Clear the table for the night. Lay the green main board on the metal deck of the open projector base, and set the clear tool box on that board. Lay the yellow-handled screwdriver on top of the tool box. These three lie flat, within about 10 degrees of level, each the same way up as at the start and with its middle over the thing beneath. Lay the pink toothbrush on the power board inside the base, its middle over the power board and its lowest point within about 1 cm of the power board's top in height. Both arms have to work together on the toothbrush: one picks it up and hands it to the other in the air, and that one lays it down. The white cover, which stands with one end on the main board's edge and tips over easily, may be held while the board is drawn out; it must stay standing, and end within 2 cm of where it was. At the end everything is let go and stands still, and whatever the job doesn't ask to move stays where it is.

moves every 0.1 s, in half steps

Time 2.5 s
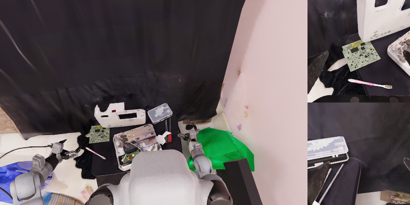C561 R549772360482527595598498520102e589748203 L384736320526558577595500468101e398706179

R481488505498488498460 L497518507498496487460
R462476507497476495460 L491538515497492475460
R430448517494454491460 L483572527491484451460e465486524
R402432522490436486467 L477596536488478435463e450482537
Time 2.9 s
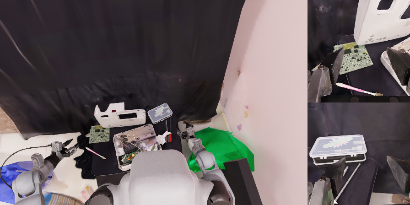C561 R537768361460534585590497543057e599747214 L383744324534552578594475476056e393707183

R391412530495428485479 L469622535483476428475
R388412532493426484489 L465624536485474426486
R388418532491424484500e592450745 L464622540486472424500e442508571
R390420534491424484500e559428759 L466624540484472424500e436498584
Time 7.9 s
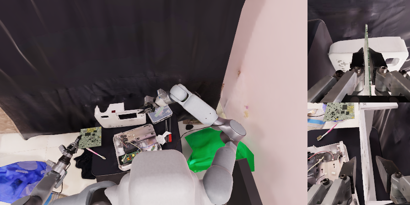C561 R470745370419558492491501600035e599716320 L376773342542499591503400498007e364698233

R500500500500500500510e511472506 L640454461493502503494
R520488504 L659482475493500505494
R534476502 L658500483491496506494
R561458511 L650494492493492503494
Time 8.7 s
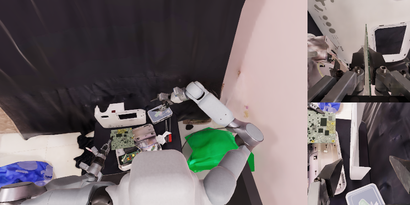C561 R494741378419558504490480597074e615708310 L432770338535512593518402506007e363687242

R607560549555498502513 L642470512501490504494
R607564549555498502500 L629472528500490512494
R608566551555498502500 L631480541497494518494
R608562553554498504500 L611482549496498520494e562648473
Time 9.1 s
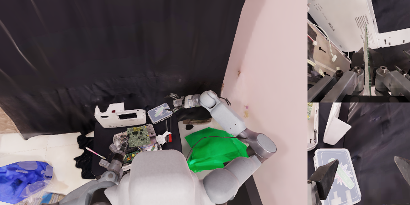C561 R516753389418552525487441579081e625709296 L458770343528521594531406512007e371715223

R610564553554500504500e525524442 L595488548496500520494e570638487
R597574549556498504500e510536455 L560490538497500514494
R579578543558494505500 L544490527499500508494
R543588528560480497500 L522492514e530538489
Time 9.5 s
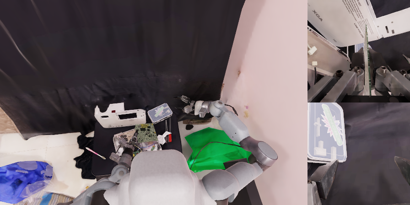C561 R533766398417539539484415550081e627715288 L468770349525526593541410515007e380732222

R515588519561468489500 L511490506e527524477
R491584515559466489500 L497492504
R490590510564462484500e449502578 L499494504
R489578502549468487500e451510564 L502494502
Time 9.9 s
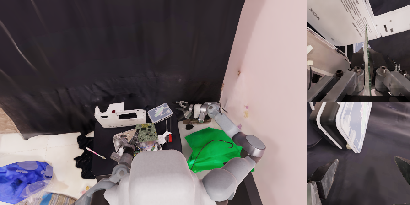C561 R532785401411531534468405501081e620719298 L469770349525526593541410515007e383735219

R492558500534476490500e458506549 L502494502e515510483
R505522507513492496500 L502494502e514508482
R509500508
R506490503
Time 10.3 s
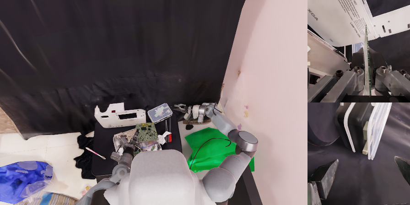C561 R531791401410531531464407488081e615720303 L470769350525526593540410514007e384736218

R502490500
R502490500
R502490500
R502492500
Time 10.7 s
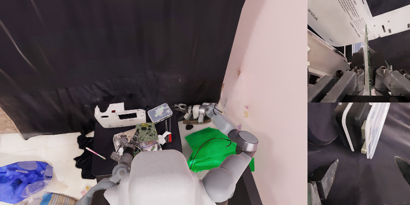C561 R532790401410530531465407489081e615719303 L470769350525526593540410514007e385737217

R502496500
hold
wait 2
L500512500
L500522502
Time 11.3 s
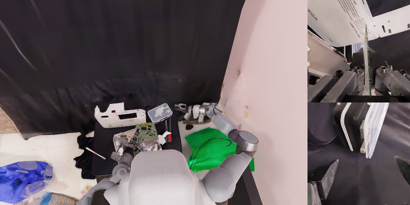C561 R532790401410530531465407489081e615719304 L470770350525525593540409514007e385737217

L500530502
L502530500e523518484
L496528501489496494534e519514483
L484528501476492485534
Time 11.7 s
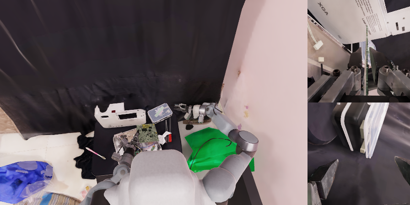C561 R532790401410530531465407489081e615719304 L469776350525530592537409520021e388739215

L481522503469492482528
L481520503465492479510
L481516505465492479500
L479518504465492481500
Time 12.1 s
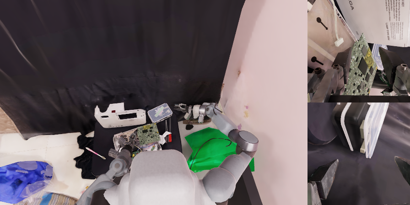C561 R532790401410530531465407489081e615719304 L466781349525550583521414546040e388740217

L475508503480494488500e504504501
L471500501493498497500e498492487
L471494491
L469482490
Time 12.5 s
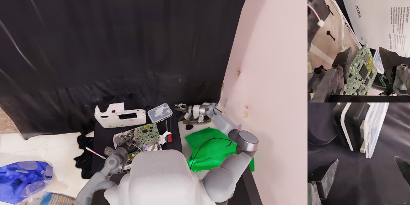C561 R532790401410530531465407489081e615719304 L460780349526554580517416551040e387738216

L475474493
L481472494
L489484496
L496496497
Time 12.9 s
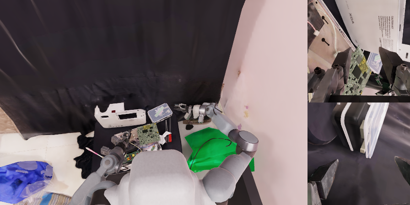C561 R532790401410530531465407489081e615719304 L457775349526554580517416551040e384734214

L501506496
L501506496
L501506496
L501506496
L500506498
L498504498
hold
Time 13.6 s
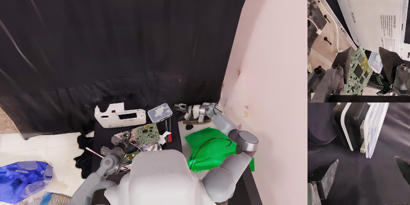C561 R532790401410530531465407489081e615719304 L457776348526554580517416552040e384734214

hold
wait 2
R486510501500490500500
R473518503500482502500
R462524509500480500500
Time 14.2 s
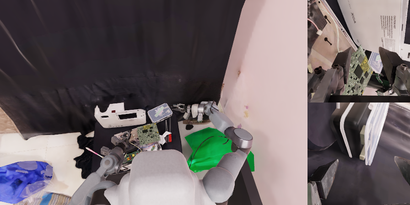C561 R528792401407529523468406486081e609721309 L457776348526554580517416552040e384734214

R467528512500480498500
R469522513500490498500e442498548
R471520515e466494528
R473522505
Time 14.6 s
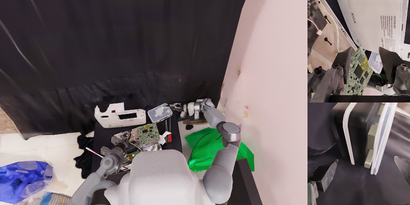C561 R521796403406529517468407484081e599721317 L457776348526554580517416552040e384734214

R463516503
R465512504
R471512503
R483508503500500500479
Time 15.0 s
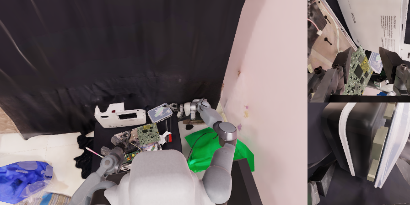C561 R516798404406530517468407484079e596723318 L457776348526554580517416552040e384734214

R492502500500500500479e492494509
R498502500500500500484e497492507
R498502498500498500491
R498502500500500500491
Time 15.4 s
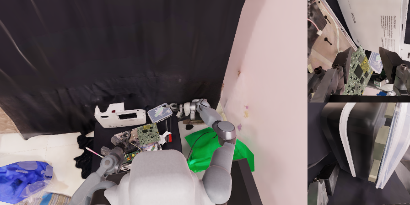C561 R515798404406529517468407484070e595722319 L457776348526554580517416552040e384734214

R498502500500500500491
R498502498
hold
hold
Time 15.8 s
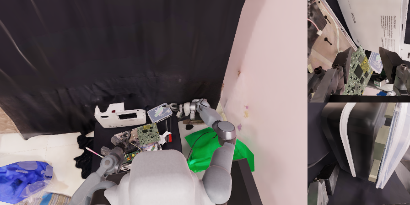C561 R515798404406529517468407484070e595722319 L457776348526554580517416552040e384734214

hold
R513498498500504500490 L500500500504512509486
R529492499498508502490 L498498500509524518485
R545486500495512503490 L489498502516542534489
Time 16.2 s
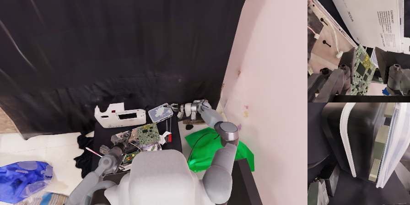C561 R519797404406529520468406486069e598721317 L458775348532553579531416544027e379727216

R552478504495514505490 L488498500521554543500
R536460501496510511490e537474487 L482500501522558547500
R521446498495506515494e528470493 L484500499522558547500
R504450499498502510500 L484500501522558547500e463416546
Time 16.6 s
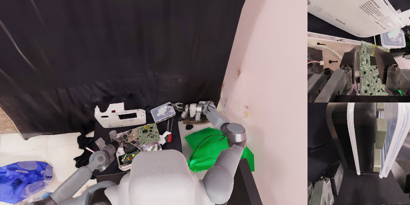C561 R525791404406524525473404492062e605717314 L456774347547553570569428509026e367708225

R500460500499500508500 L486500501522560547500e471424547
R498474502499500506479 L483498503522558547500
R497482504499500504479 L481498503522558547500
R501470506499502504483e505476507 L484498501522560545500
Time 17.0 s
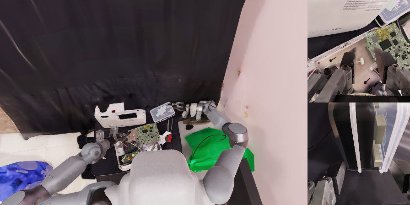C561 R525788403406522525476403493059e607715314 L454774347556560556582456464026e363692236

R504450509501502506483e511466508 L482500501522560547500
R510414514500500510483 L480502500524558547500
R513388517497500516490 L482500501524558545500
R511388484496504522490 L480498500522558545500
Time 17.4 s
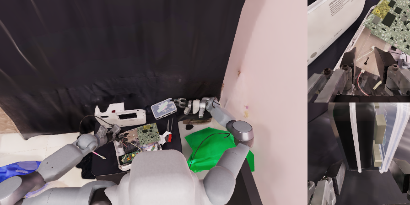C561 R528773404405516526482402495059e612708313 L450775345556571542567491426026e362677248

R508402447496504524490 L477496502524560545500
R499452396494502521490e569464436 L452502493519558542500e508458522
R488480378496502520490e559476434 L428510482511554541500e506472503
R483504364493500517490 L397520477503544537500
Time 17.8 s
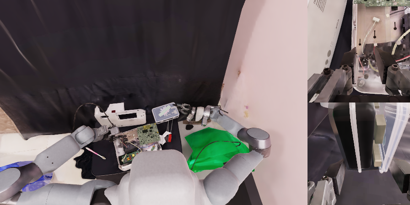C561 R530767386404506529494400499059e624703301 L439776342547583528529515406026e364668253

R484504369492502519490 L379526471502540533500
R473498395497504514490 L368532467500536531500e501488474
R467500414499506508490 L368532465500536531500e505480485
R466492445499504506490 L372532466500536531500
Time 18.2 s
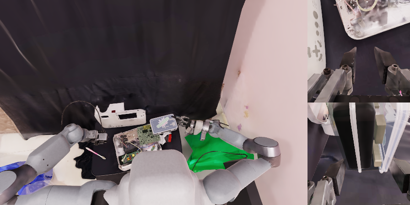C561 R525769366405501532500400501059e630702291 L414783335534593517497519402026e364663250

R474492463 L369534461498538532500
R486490487 L371534460498538530500
R496490497 L375532462498536530500
R500490502 L392528468499530526500
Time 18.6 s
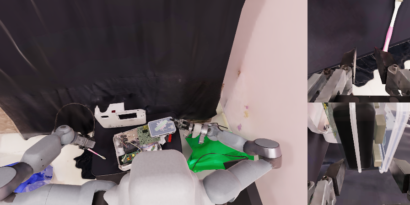C561 R523769363405500532501400501059e631702290 L389789327516598509467514407026e367656252

R499490504 L412522471498526520500
R499490504 L439518476499518514500
R499490504 L458512486500510510500
R500492502 L483506491499506504500
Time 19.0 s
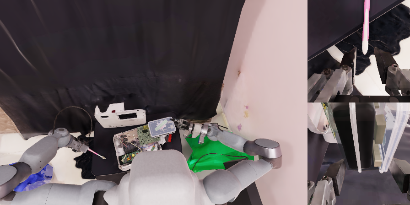C561 R523769363405500532501400502059e631702290 L378792324508599507455510411026e367654252

R500492502 L494500497
R500494502
R500496502
hold
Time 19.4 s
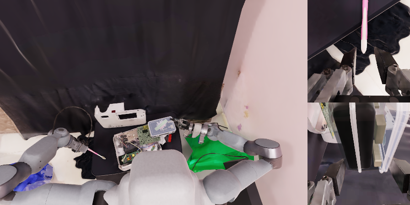C561 R523768363405499532501400501059e631702289 L377792323507599507455510411026e368654252

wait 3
R482504499500502500490
R464506495
R430514483498498498490
R410516479499498496490
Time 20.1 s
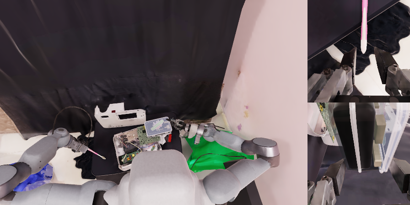C561 R517770363406500534500400501059e629704291 L377792323508599507454510412026e368654252

R417516478
R434518482498498500490
R467530490
R485534493e489526504
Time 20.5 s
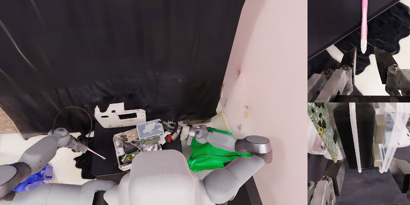C561 R503773360406501533499400501059e625708296 L377792323508599507454510412026e368654252

R498534498e494522499
R500526500
R500512500500498498521
R498506498500498498521
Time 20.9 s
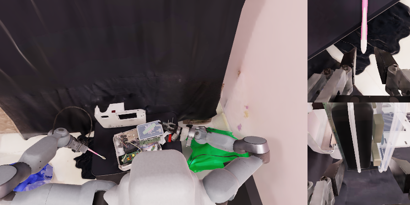C561 R503777360406501533499400502067e624711296 L377792323508599507454510412026e368654252

R498504498500500498517
R500506498498500498505
R501508496
R501508496
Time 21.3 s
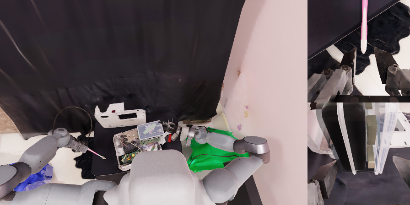C561 R503777360406502533499400502078e624711296 L377792323508599507454510412026e368654252

R500506498
R500506498
R500504498
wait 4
R518500493
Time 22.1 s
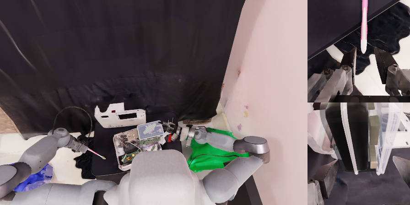C561 R503777360406502533498400502078e624711296 L377792323508599507454510412026e368654252

R535500488
R555498480
R560498473
R556500462469500492509
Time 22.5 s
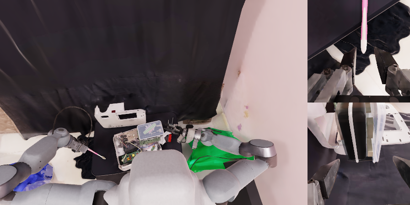C561 R513777357406503533498400502078e629707291 L377792323508599507454510412026e368654252

R543500455440500485509
R532482449432500483507
R525480444432498481500
R525482442432496481500
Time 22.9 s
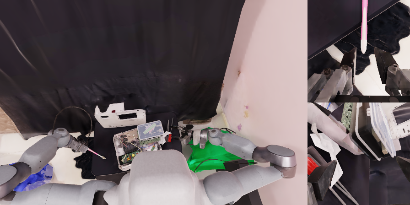C561 R523778345409534523483418554086e636694278 L377792323508599507454510412026e368654252

R527480444432498481500
R528484446432498481500e510480469
R530488447432498481500e505492485
R527494452433500479500
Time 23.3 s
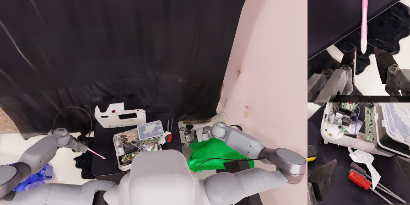C561 R529776333415553499473459587086e638689274 L377792323508599507454510412026e368654252

R527502456431500479500
R517526442460490462500
R514554425490478445500
R495548418501474451500
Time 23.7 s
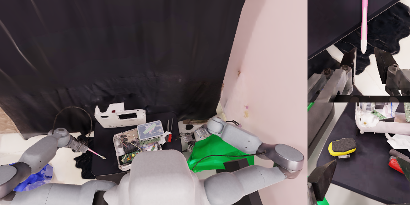C561 R534784320436574479460491591086e637688279 L377792323508599507454510412026e368654252

R485542428501476460500
R487530449499484471500
R488518465499490484500e489514524
R497510485501494492500e497512507
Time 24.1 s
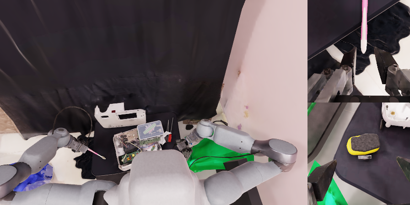C561 R533790311454585474450500587086e634690285 L377792323508599507454510412026e368654252

R495502493
R496498499
R496498499
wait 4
R491514496 L500518502
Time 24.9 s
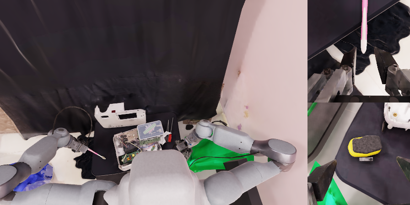C561 R532790311454585474449499586086e634691286 L377792324507599507454510412026e367655252

R481530490 L499534504
R483538485498502500500 L502546502500502500500
R485538485 L502546502
R488532490 L504538503
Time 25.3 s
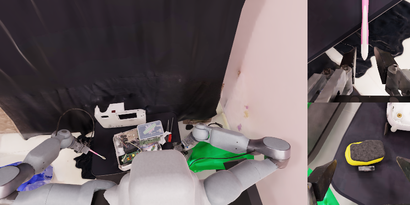C561 R528797308454585474450500587086e632693289 L377800324507599507453510412026e365662253

R489528492 L502528500
R491526492 L502522502
R491524492 L500522500
R497516495500500500460 L500514500498500500475
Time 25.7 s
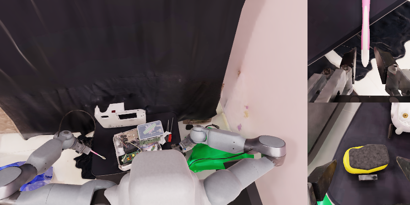C561 R526801307454585474450500587082e631695292 L378805324507599507453510412021e364667253

R502508498500500500460 L500506500498500500475
R504502501500500500469 L500500502500500500484
R504502501500500498483 L500502498500498500493
R504502501500502498483 L500502498500498500494
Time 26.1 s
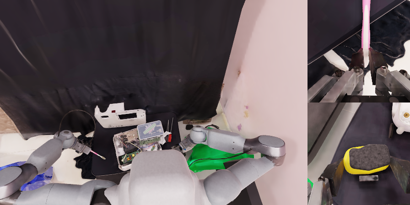C561 R526802307454585474450500587064e631696292 L377805325507600507453509412008e364668253

R502502500500500500483 L502500498500500500494
hold
hold
hold
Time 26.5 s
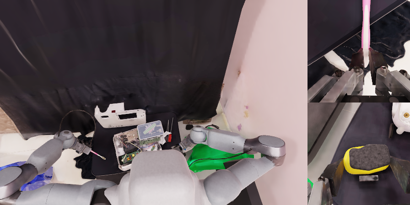C561 R526802307454585474450499587064e631695291 L378805325507599507453510412008e364667253

hold
R506482501500502498490 L498482500
R508464500500504498490 L496464499
R501424504500508502490 L494426501
R492394509501510504490 L492400500
